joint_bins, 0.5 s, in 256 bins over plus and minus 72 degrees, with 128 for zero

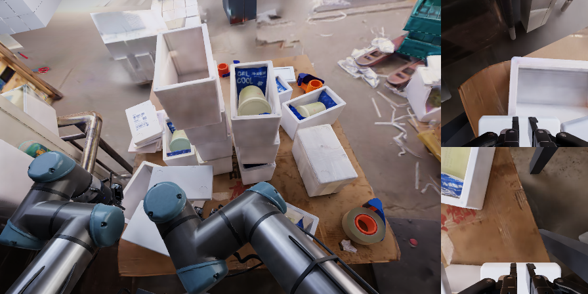R joints 137 -76 101 -113 -87 -39, 270 198 256, -5 2 -100, -100 7 5, 15. L joints 97 -110 131 -109 -89 101, 288 483 261, -4 2 -100, 100 -6 -4, 15. Camera 203 22 919, 50 23 -84, 23 -96 -12

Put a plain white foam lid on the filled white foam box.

128 134 135 115 128 128 43 130 135 138 111 128 130 43
